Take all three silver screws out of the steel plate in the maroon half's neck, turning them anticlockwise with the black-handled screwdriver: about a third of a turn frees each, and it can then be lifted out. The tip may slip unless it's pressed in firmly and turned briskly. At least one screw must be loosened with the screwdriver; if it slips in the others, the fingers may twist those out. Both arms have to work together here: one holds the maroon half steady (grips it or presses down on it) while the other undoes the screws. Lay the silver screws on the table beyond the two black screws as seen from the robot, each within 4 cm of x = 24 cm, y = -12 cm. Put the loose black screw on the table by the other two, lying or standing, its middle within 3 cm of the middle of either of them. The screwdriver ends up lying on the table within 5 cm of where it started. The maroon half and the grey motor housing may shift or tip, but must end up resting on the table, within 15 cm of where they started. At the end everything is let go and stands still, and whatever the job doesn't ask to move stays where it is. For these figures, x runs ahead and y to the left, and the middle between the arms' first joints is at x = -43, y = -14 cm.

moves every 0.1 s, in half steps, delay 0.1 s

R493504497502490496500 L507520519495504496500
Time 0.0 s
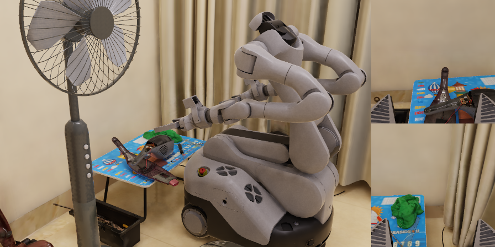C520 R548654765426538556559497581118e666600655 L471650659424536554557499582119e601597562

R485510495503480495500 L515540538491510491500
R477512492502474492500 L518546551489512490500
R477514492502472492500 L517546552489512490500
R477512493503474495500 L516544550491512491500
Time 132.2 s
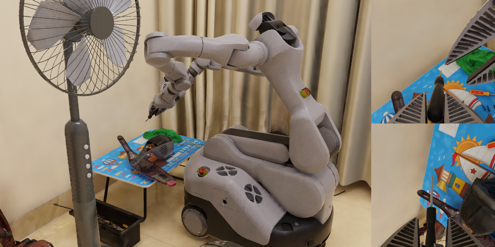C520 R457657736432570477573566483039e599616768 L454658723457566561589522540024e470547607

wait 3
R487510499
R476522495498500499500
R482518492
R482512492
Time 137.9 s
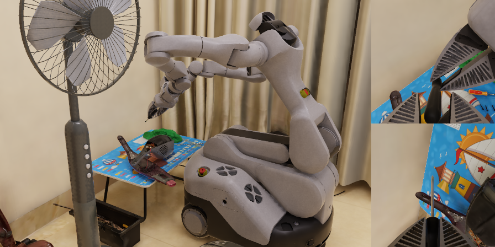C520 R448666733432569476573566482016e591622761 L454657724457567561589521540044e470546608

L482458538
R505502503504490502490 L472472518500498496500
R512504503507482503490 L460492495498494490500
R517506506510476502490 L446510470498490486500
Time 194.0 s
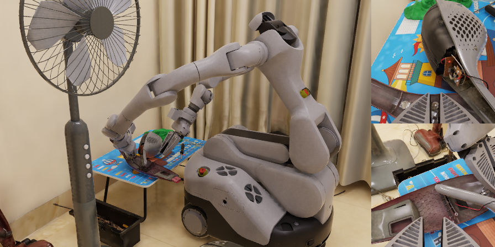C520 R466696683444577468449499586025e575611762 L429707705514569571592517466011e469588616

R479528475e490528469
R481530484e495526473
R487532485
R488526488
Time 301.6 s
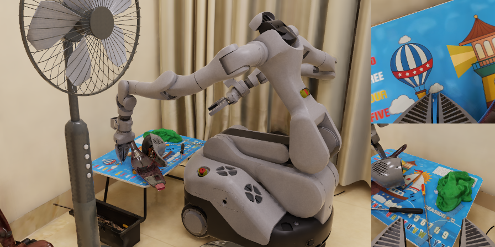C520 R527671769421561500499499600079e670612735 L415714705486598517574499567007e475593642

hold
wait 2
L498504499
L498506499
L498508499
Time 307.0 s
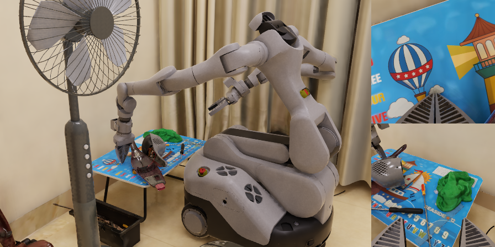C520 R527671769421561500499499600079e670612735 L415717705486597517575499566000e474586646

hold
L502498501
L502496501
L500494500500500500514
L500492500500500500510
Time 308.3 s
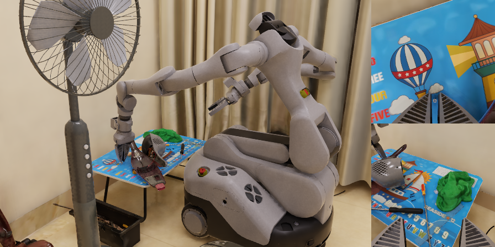C520 R527671769421561500499499600079e670612735 L415714705486598517575499567010e473586644

hold
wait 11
L500500500500500500508
L500500500500500500508
L500500500500500500506
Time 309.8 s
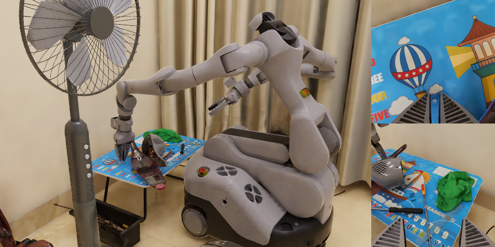C520 R527671769421561500499499600079e670612735 L415714705486598517575499567014e473586644

hold
hold
hold
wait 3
L500500500500500500489
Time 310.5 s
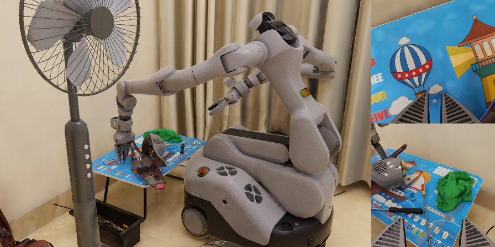C520 R527671769421561500499499600079e670612735 L415714705486598517575499567017e473586644

L500500500500500500489
hold
L500500500500500500505
L500500500500500500505
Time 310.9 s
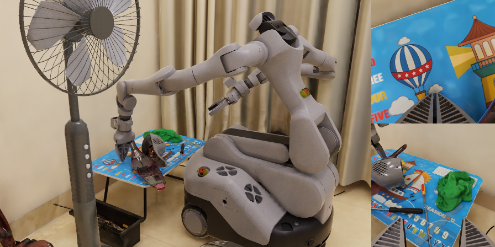C520 R527671769421561500499499600079e670612735 L415714705486598517575499567001e473586644

L500500500500500500505
L500500500500500500505
hold
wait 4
L498500499500500500512
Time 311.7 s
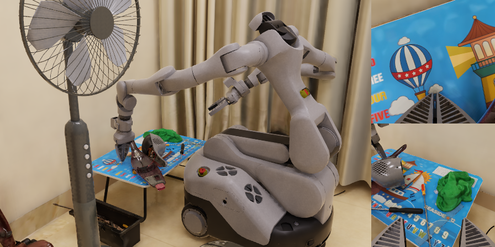C520 R527671769421561500499499600079e670612735 L415714705486598517575499567002e474586644

L496502500500500500512
L497502501500500500507
L498502504
L499504502
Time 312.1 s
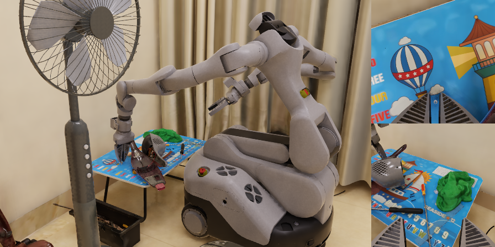C520 R527671769421561500499499600079e670612735 L414715705486598517575499566012e474586646

L499504502
L500504500
L500504500
L500504500
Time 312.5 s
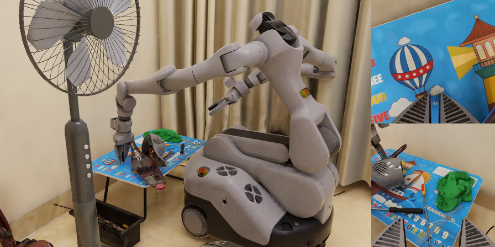C520 R527671769421561500499499600079e670612735 L414715705486598517575499567012e474586647

L500504500
L500504500
hold
hold
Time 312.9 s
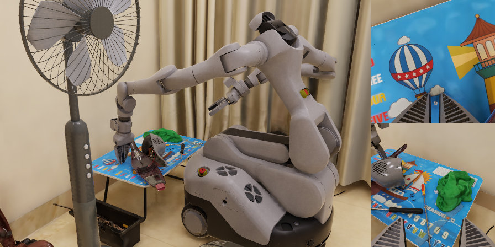C520 R527671769421561500499499600079e670612735 L414716705486598517575499567012e475586648

hold
L500504500
hold
hold
hold
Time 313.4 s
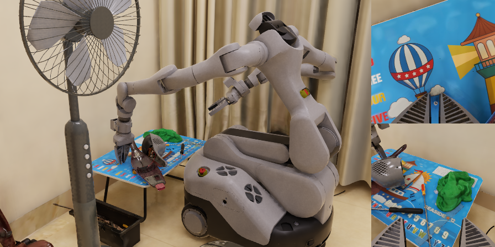C520 R527671769421561500499499600079e670612735 L414717705486598517575499567012e475586648

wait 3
L501500503
L501502503502500501494
L501502503500500500494
L501502498e501498507
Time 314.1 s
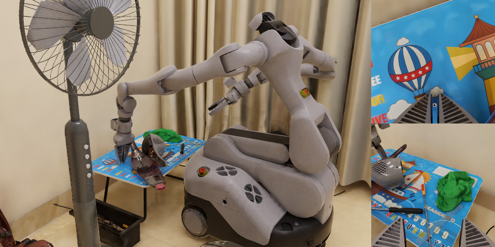C520 R527671769421561500499499600079e670612735 L414717706486597517575499566005e475586648

L500500500
L510504502
L503502499
L497500496
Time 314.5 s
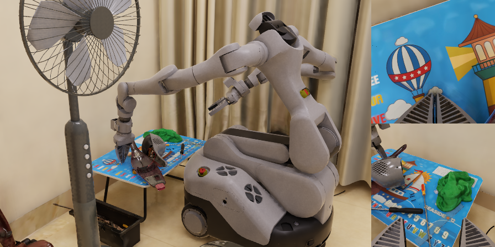C520 R527671769421561500499499600079e670612735 L415717706486598517575499566002e475586649

L499500497
hold
hold
hold
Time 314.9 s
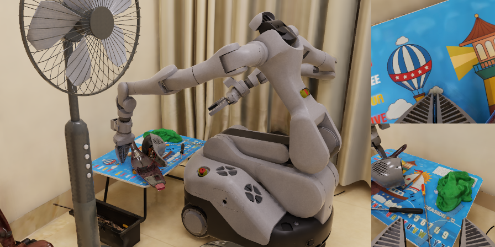C520 R527671769421561500499499600079e670612735 L414717706486598517575499566002e475586649

hold
hold
Le496504489
L500498500e494502489
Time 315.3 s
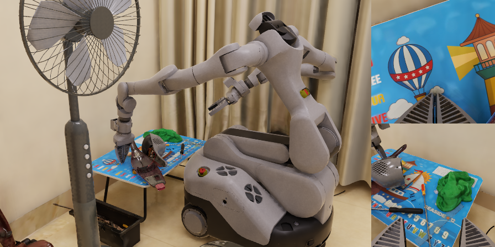C520 R527671769421561500499499600079e670612735 L414716706486598517575499567002e475586649

L506500501
L500496500
L495496497
L495496497
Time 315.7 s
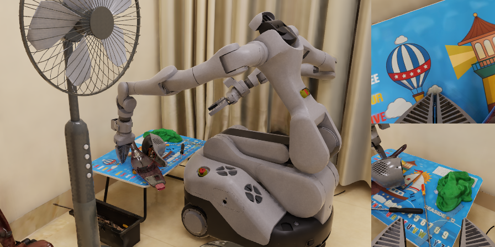C520 R527671769421561500499499600079e670612735 L415717706486598517575499566002e475587648

L496494500
L494494499
L495498496
hold
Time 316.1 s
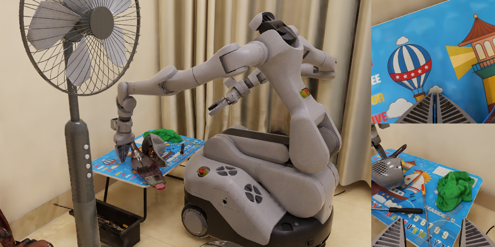C520 R527671769421561500499499600079e670612735 L415716706486598517575499566002e475587647

hold
hold
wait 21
L499480502505498504500
L500458504507496508500
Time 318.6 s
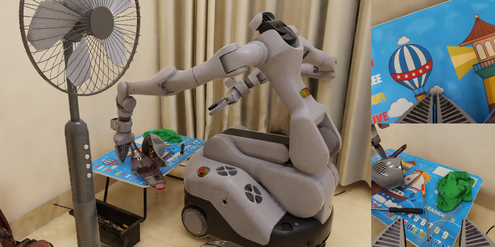C520 R527671769421561500499499600079e670612735 L414713708485597519574499567002e474590642

L504444497510496511500
L508438502512496512500
L517436515512496512500e511546425
L525436532512496512500e513538449
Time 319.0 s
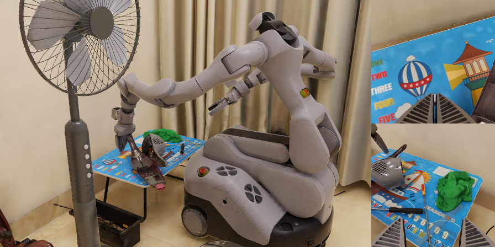C520 R527671769421561500499499600079e670612735 L415699710475593526571499570002e474599625

L524430549515494516500
L527430561515492516500
L539456567512494512500e513528500
L541472572511496510500e507512508
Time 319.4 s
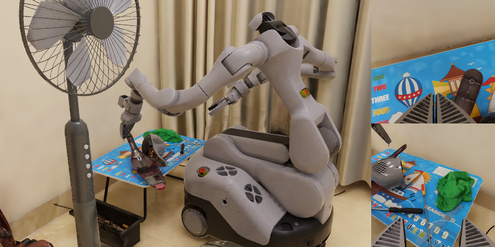C520 R527671769421561500499499600079e670612735 L419686721464587533568500573002e477606620

L526478558509496509500
L528484562510496507500
L540494570508496506500
L541498572506496505500
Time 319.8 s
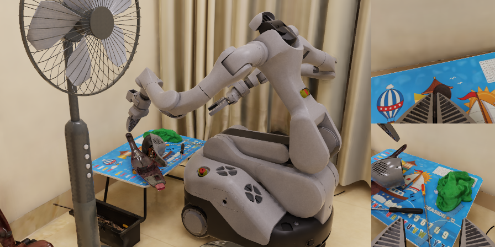C520 R527671769421561500499499600079e670612735 L423682732457583536565501576002e478607624

L543502573505498503500e491478538
L541504572e467430542
L511490562503494504500
L498482565503492504500
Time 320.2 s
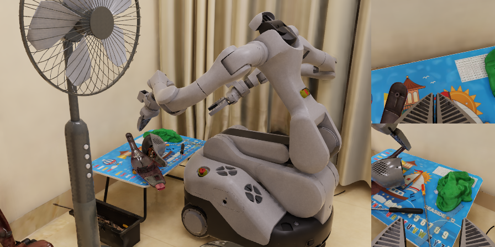C520 R527671769421561500499499600079e670612735 L433686745457582537565500576002e477603633

L518496570501496498500e505466573
L530502573
L537514572498500495500
L538528569496502494500
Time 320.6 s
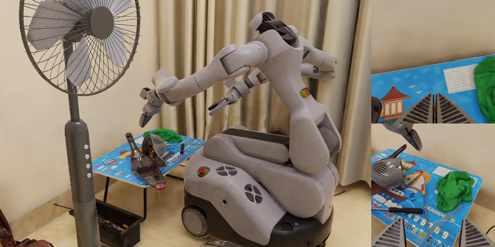C520 R527671769421561500499499600079e670612735 L437688757458584535563500578002e478597645

L527518550
L519534531499502497500
L509556519497500496500
L505572509
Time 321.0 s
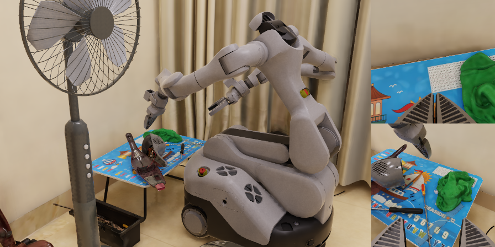C520 R527671769421561500499499600079e670612735 L441694764460585534564500577002e482595655

L502562505497500496500
L504546502
L501536503
L500534504500500500500
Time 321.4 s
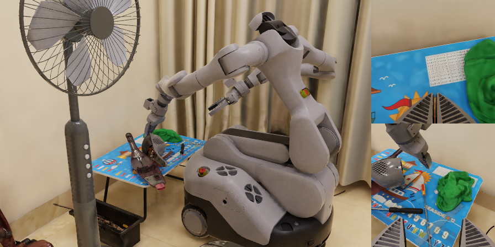C520 R527671769421561500499499600079e670612735 L441705764462586532564500577002e487595661

L502532501
L503518504499500497500
L501516503
L499512502
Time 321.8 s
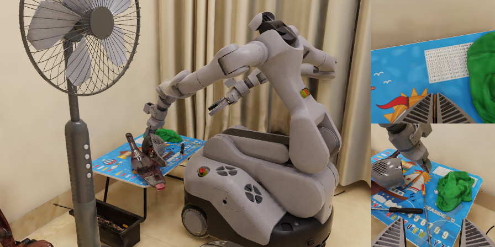C520 R527671769421561500499499600079e670612735 L441711764462587532564499577002e490595665

L502512501
L501512503
L501510503
L501508503
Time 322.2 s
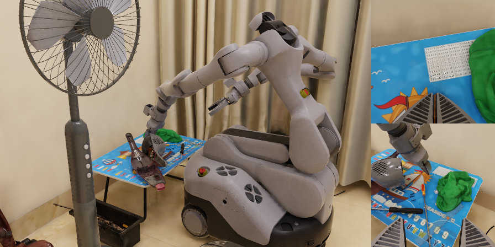C520 R527671769421561500499499600079e670612735 L441713763463587531564499577002e491594667

L501508503
L501508503
L501506503
L501504503
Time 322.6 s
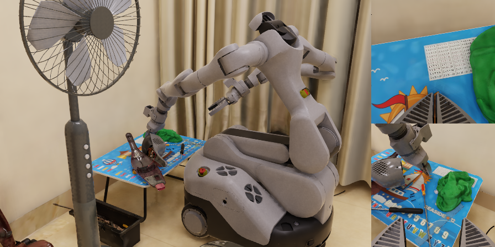C520 R527671769421561500499499600079e670612735 L441715763463587531564499577002e493594668

hold
hold
hold
hold
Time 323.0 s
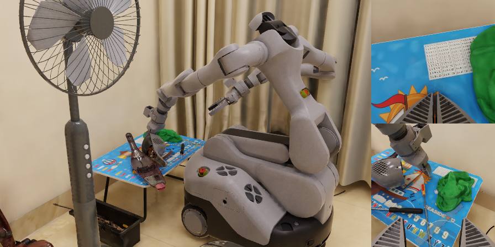C520 R527671769421561500499499600079e670612735 L441716763463587531564499577002e493594669

hold
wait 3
L500502500
L500502500500500500512
L500502500500500500512
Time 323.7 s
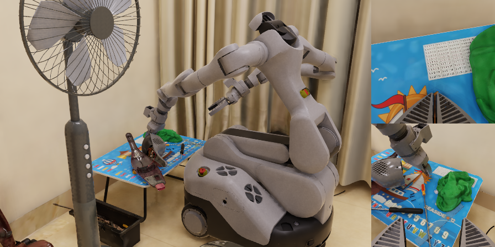C520 R527671769421561500499499600079e670612735 L441716764463587532564499577005e493594669

L500500500500500500507
hold
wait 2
L498480499
L497462501
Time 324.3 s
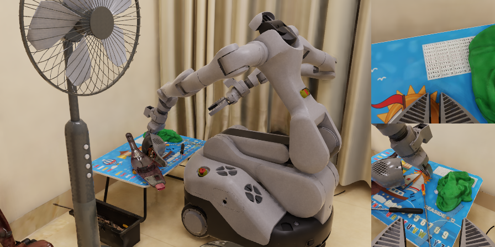C520 R527671769421561500499499600079e670612735 L441714764462587532564500577013e492594667

L501436503504500502500
L500418500
L499410493503500504500
L496406489505500504500
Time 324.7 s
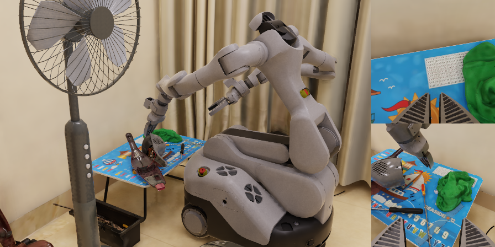C520 R527671769421561500499499600079e670612735 L441699764460586533563500577013e484595658

L488422470505502504500
L474442446505504504500
L467466434e469518415
L464480430501502503500
